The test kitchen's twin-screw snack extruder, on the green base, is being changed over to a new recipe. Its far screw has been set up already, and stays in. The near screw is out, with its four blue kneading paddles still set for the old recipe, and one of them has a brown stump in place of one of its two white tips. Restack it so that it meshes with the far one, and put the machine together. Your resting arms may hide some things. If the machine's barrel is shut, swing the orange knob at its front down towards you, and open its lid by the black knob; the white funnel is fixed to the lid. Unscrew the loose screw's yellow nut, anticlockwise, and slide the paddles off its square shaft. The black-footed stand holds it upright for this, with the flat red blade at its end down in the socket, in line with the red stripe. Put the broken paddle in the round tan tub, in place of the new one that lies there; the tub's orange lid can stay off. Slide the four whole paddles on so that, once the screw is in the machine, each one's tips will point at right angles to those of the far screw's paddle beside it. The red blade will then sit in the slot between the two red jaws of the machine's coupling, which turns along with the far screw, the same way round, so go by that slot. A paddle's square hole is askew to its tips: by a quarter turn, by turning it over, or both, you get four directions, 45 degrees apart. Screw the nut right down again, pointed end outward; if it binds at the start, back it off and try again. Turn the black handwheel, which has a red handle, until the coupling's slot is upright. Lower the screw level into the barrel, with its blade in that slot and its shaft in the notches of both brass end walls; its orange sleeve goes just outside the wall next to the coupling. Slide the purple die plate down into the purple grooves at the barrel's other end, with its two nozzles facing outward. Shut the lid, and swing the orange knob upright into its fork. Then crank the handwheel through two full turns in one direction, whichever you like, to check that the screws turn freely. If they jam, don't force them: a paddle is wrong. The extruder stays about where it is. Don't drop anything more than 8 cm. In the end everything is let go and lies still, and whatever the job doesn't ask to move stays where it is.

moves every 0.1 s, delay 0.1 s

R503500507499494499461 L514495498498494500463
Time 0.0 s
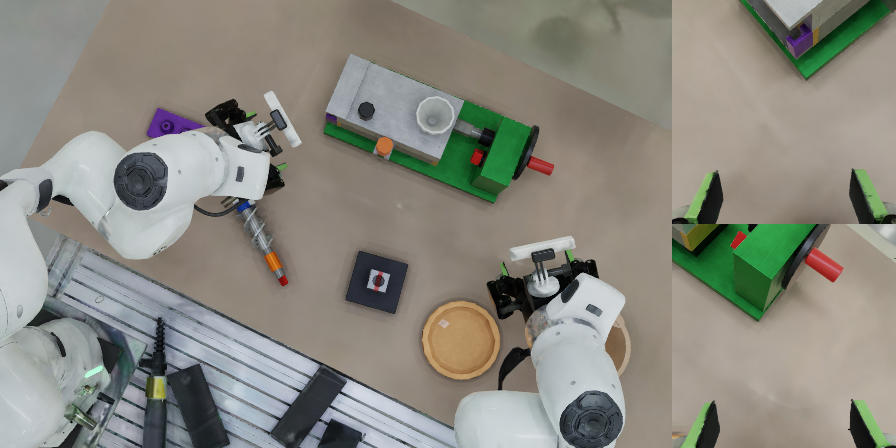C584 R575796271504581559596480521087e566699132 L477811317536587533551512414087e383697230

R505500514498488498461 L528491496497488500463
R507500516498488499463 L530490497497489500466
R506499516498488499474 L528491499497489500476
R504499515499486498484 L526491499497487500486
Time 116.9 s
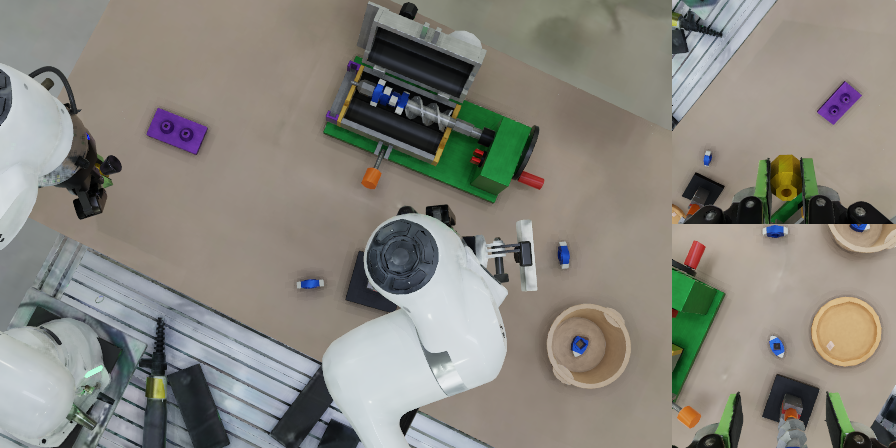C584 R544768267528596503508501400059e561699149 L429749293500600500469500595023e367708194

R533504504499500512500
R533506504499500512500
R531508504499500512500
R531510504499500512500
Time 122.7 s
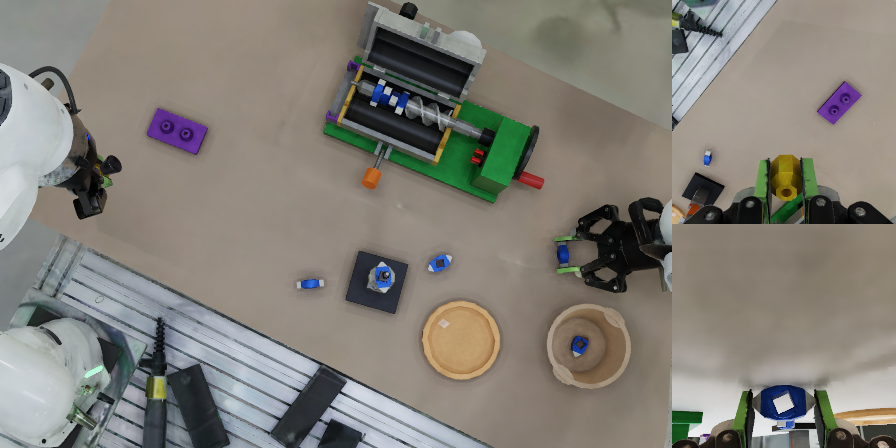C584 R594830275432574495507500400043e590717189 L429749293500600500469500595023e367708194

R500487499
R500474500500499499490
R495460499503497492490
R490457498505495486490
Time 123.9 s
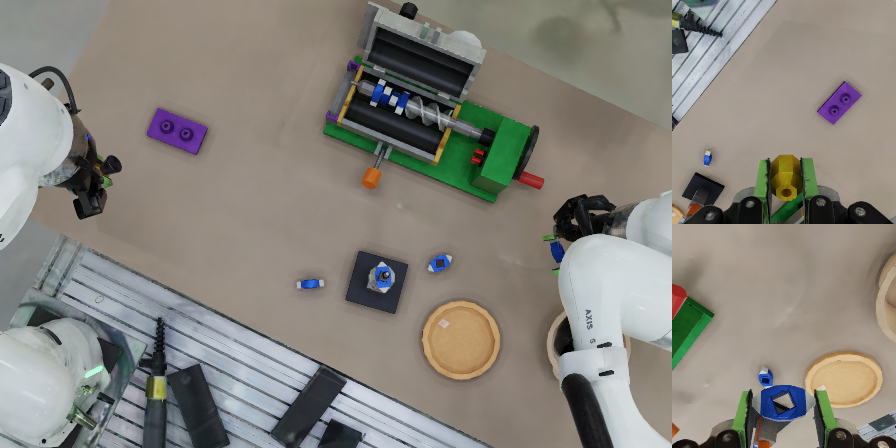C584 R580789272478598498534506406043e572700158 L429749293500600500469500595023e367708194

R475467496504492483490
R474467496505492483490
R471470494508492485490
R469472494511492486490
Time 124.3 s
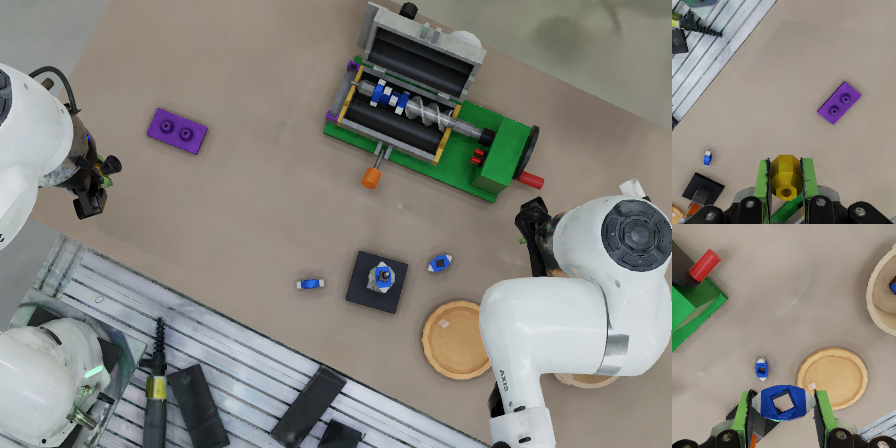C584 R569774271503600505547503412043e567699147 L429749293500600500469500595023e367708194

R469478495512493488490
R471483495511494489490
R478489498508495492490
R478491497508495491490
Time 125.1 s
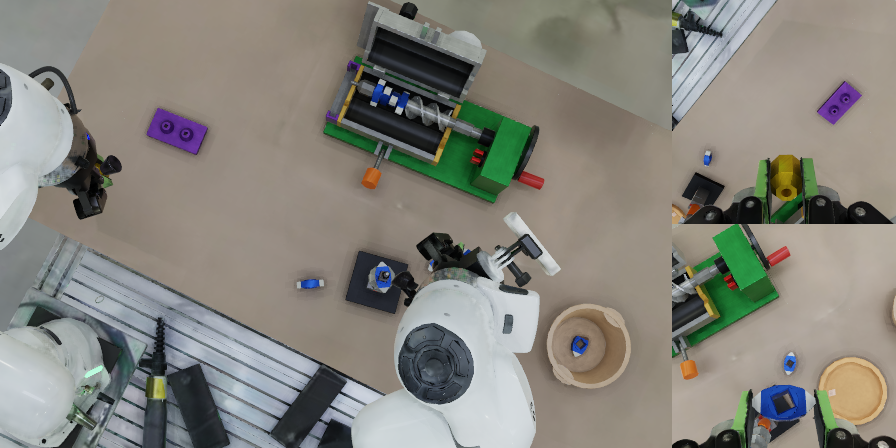C584 R545761267528590534564509424043e562699129 L429749293500600500469500595023e367708194

R472497498508495490490
R473500495508496490490
R477501498507496490490
R473503497507496490490
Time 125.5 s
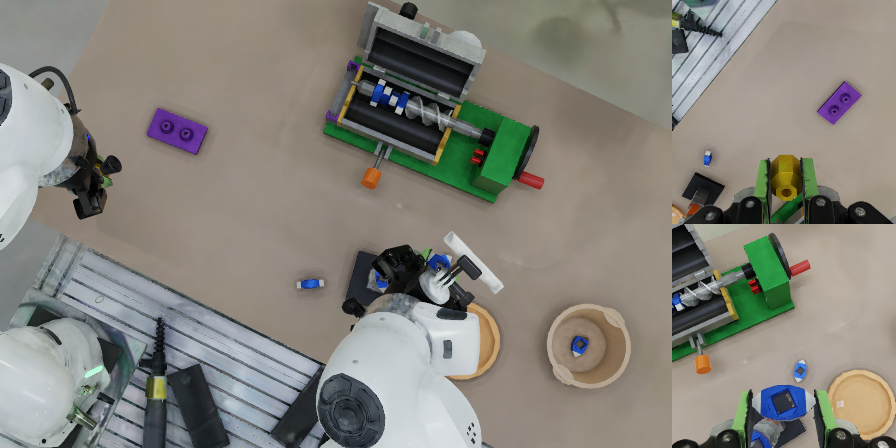C584 R534760265537581545571506430043e560700126 L429749293500600500469500595023e367708194

R486501499504498495490e490502498
R491501501503499496490e491501499
R490503501503499495490
R485504498503498494490
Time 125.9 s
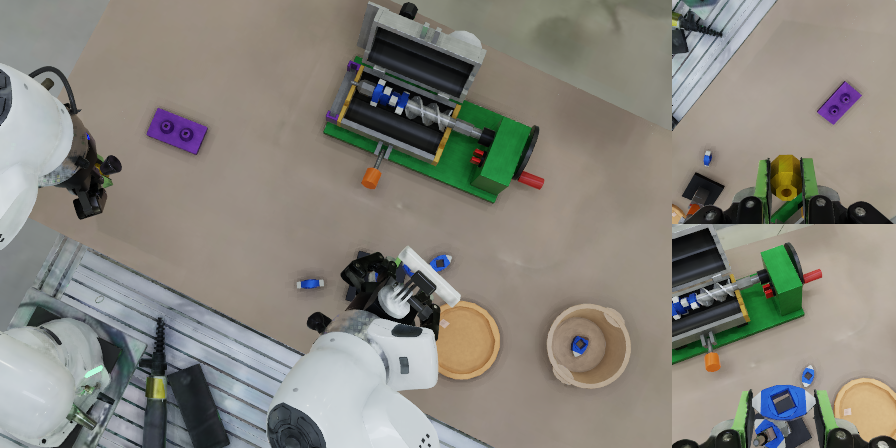C584 R527761264542574552574504433043e557701125 L429749293500600500469500595023e367708194

R489503499503499496490
R494501502502499497490
R493502502502499497490
R493502501502500498490
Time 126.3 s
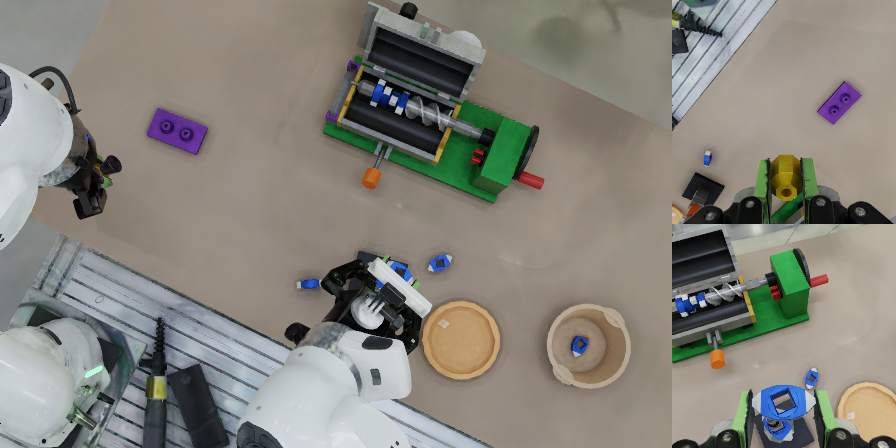C584 R523762263545570555576502435043e555701125 L429749293500600500469500595023e367708194

R493502501502500498490
R493502500501499497490
R495501501
R499500501
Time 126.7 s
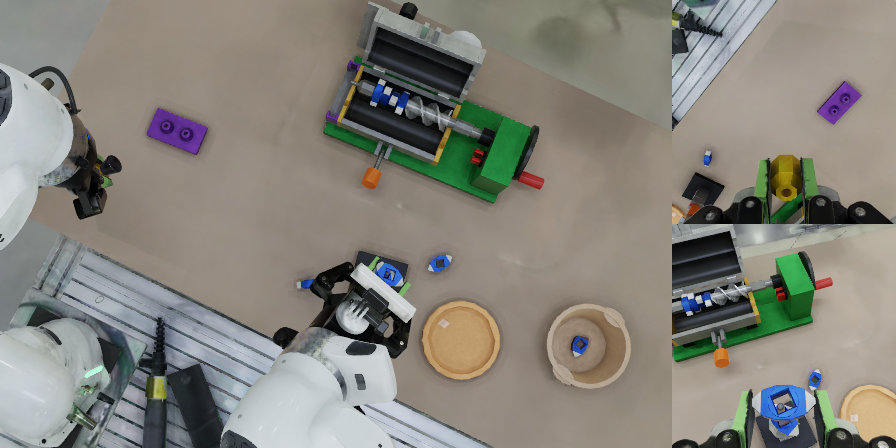C584 R520763263547567557577500436043e554701126 L429749293500600500469500595023e367708194

R501499502
hold
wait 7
R499501500497501503490
R498502500494501506490
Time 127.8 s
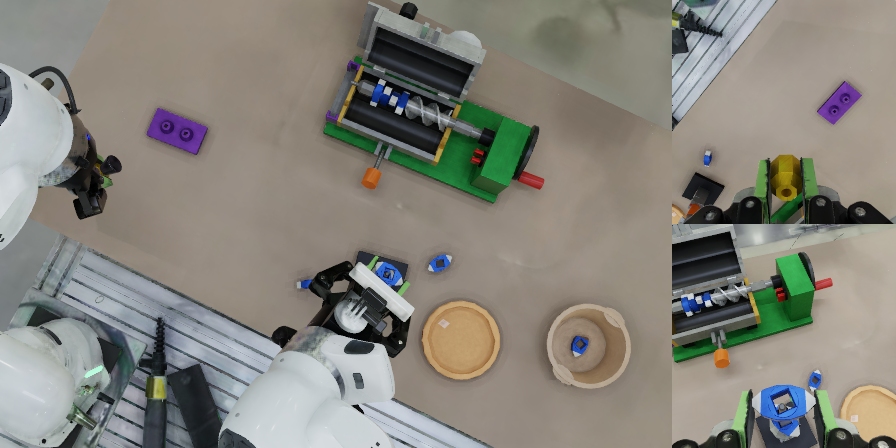C584 R520763263547568557577500436043e554701127 L429749293500600500469500595023e367708194

R498505501494500505490
R499508500497500502490
R498516498
R499518499
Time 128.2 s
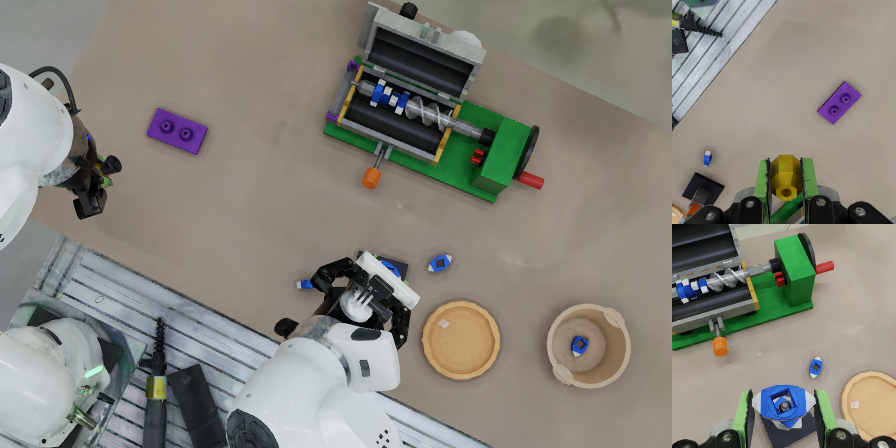C584 R519766264544573552576500435043e555700129 L429749293500600500469500595023e367708194

R500520500
R500521500
R500521500
R500520501
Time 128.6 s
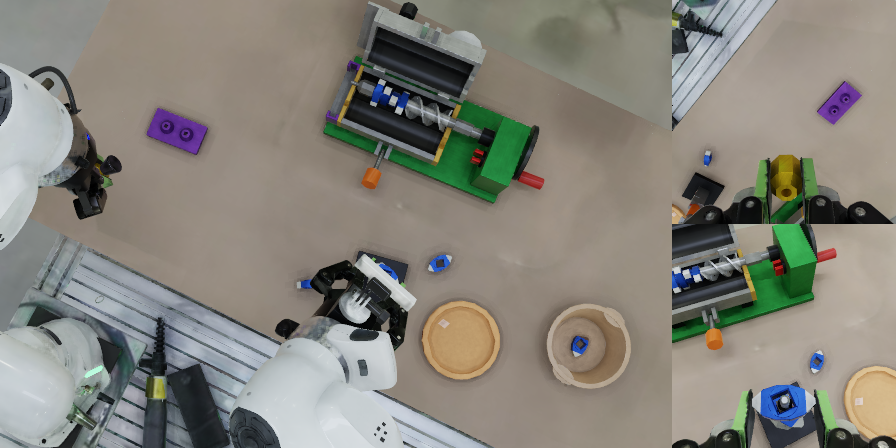C584 R519774263544573552576500435043e555700131 L429749293500600500469500595023e367708194

R500512501
R499510500
R499510499
R500513500
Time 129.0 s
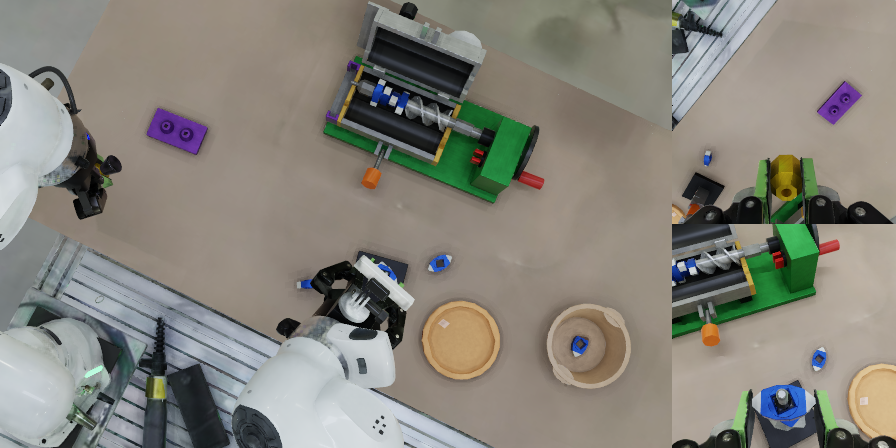C584 R519778264544573552576500435043e555700132 L429749293500600500469500595023e367708194

R500515499
R499511499
R499508499
R499509499
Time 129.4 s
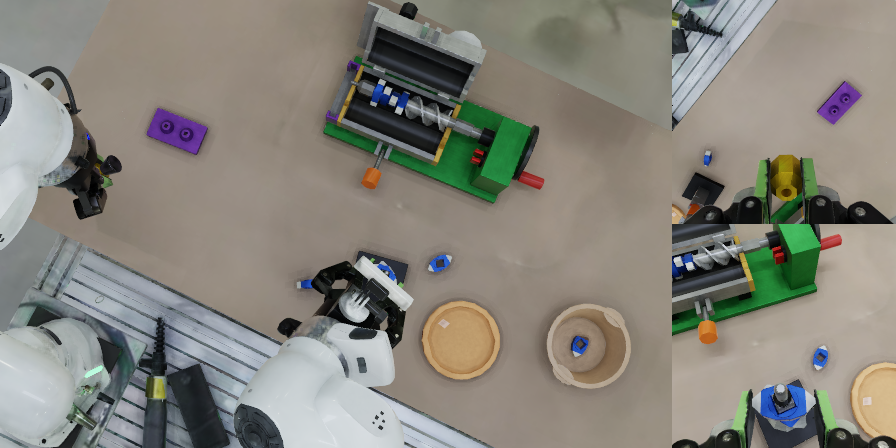C584 R519781264544573552576500435043e554700134 L429749293500600500469500595023e367708194

R500511499
R500512499
R500508499
R499505499
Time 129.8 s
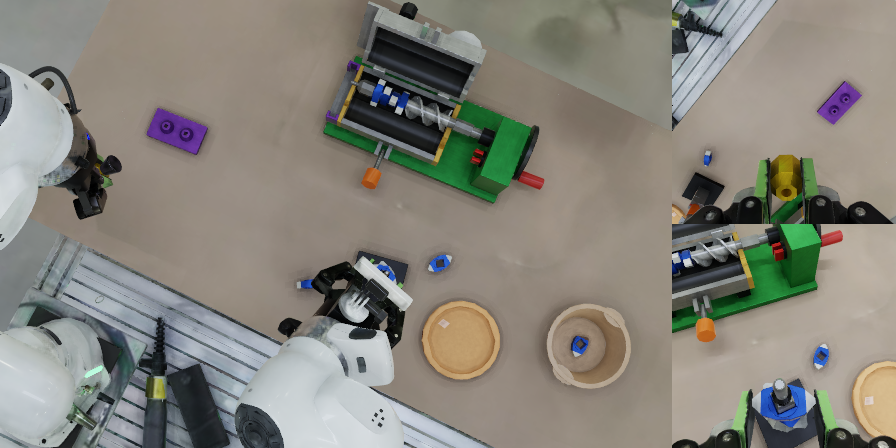C584 R519784264544573552576500435043e554700134 L429749293500600500469500595023e367708194

R499503499
R500502499
R500502499
R500502499
R500502499
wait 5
R500500500500500500516
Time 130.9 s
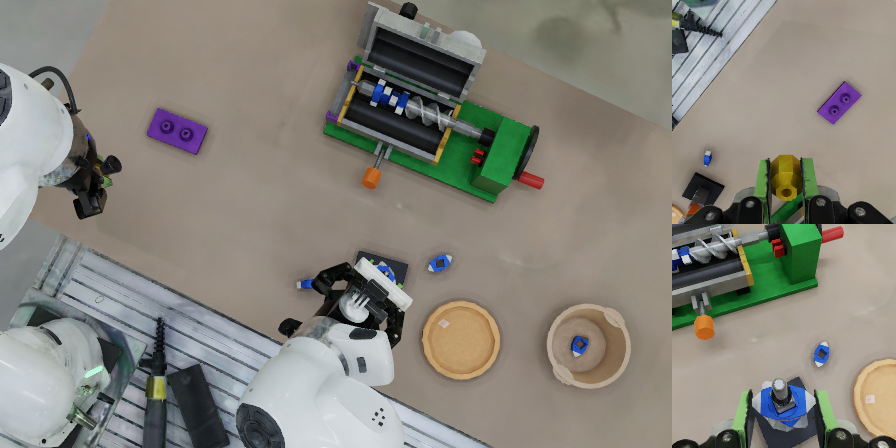C584 R519785264544573552576501435043e554700135 L429749293500600500469500595023e367708194

R500500500500500500516
R500500500500499500516
R500498501500499500509
R494485493
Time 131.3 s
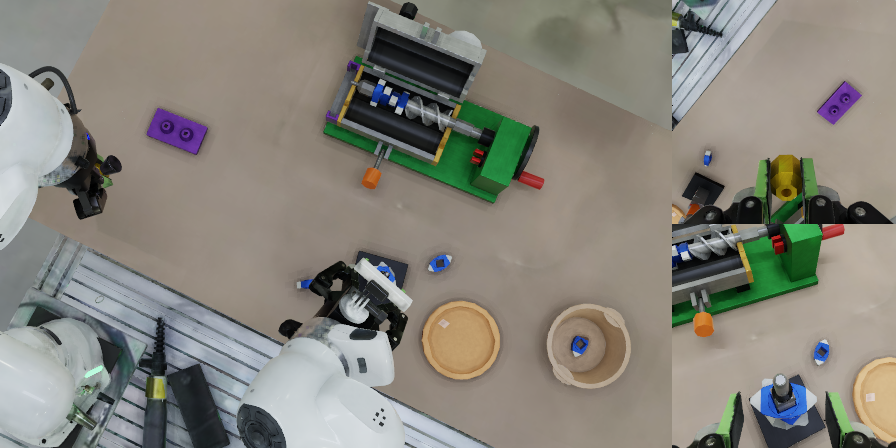C584 R519786263543573552576501436058e554700134 L429749293500600500469500595023e367708194

R487476484
R496476472496494500500
R511486468493489500500
R515496481495492501500
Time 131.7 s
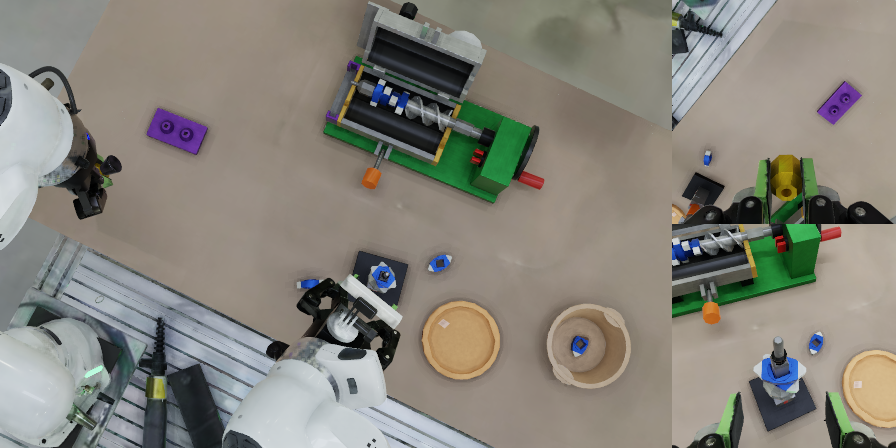C584 R517778256541575552580498440058e556701126 L429749293500600500469500595023e367708194

R515498483495491501500
R518500482493488500500
R523497482494489502500
R523501484495488501500
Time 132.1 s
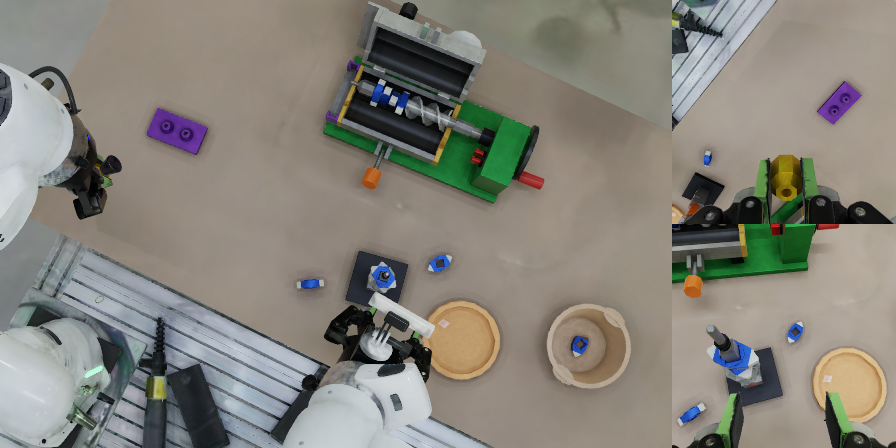C584 R525776248533580551588494452058e562703114 L429749293500600500469500595023e367708194

R526507489493486501500
R526506495495489502500
R522510500496488502500
R520517505495486500500
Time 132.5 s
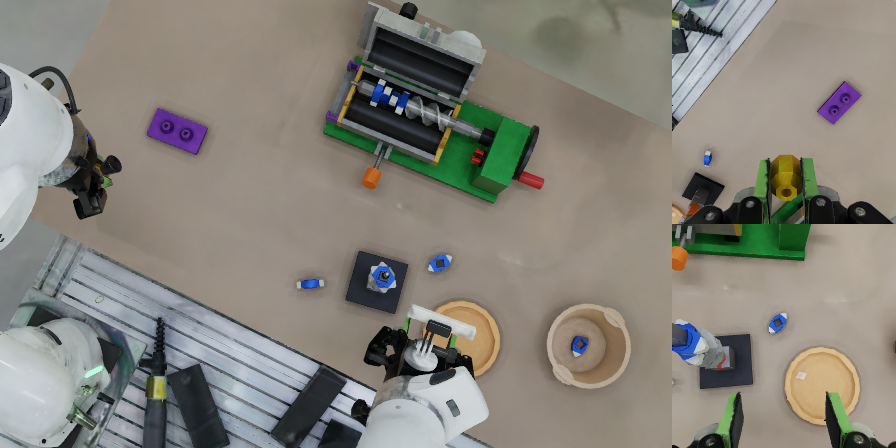C584 R535778244523584549595492469058e570706106 L429749293500600500469500595023e367708194

R521517508496489501500
R515519512497488501500
R510523515496485501500
R511523515496489502500
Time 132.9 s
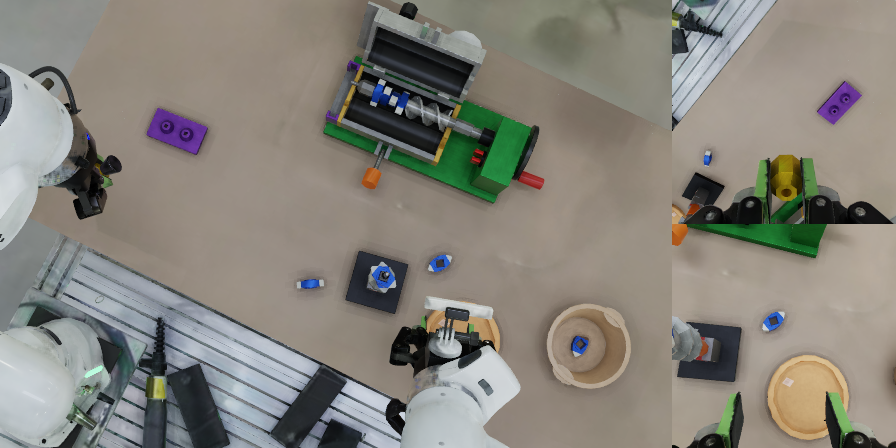C584 R542786247514587547599491487058e574705109 L429749293500600500469500595023e367708194

R509522518497489502500
R504523517497485501500
R505523516497488501500
R504524517498488502500
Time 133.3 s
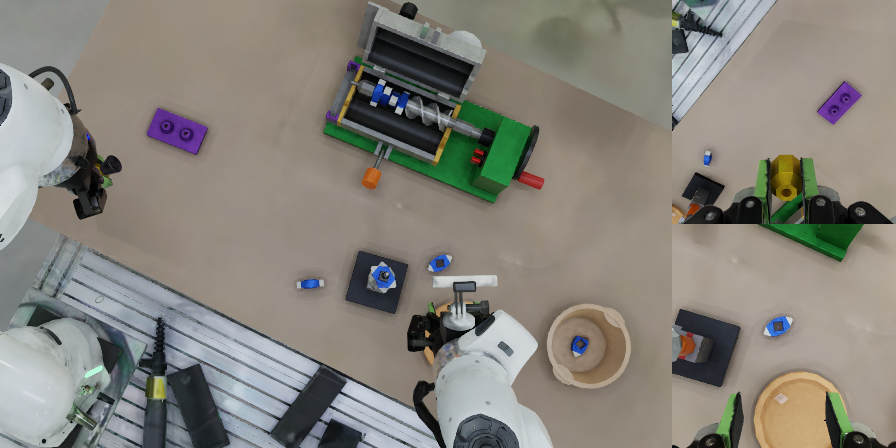C584 R546796254504590544600493506058e577702120 L429749293500600500469500595023e367708194

R499523517498485502500
R503523516498488502500
R502524518498488502500
R497520516499487502500
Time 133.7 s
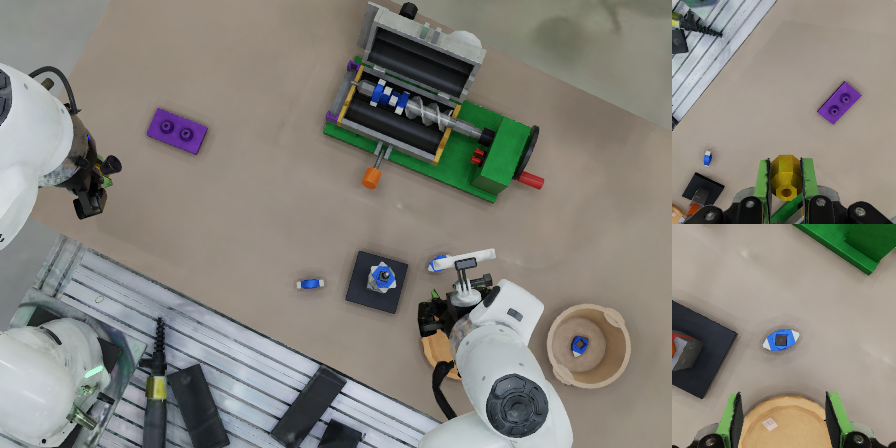C584 R547806260494591541597496524058e578699133 L429749293500600500469500595023e367708194

R499522515499488502500
R501513511500494501500
R498509508500495501500
R499508507500494501500
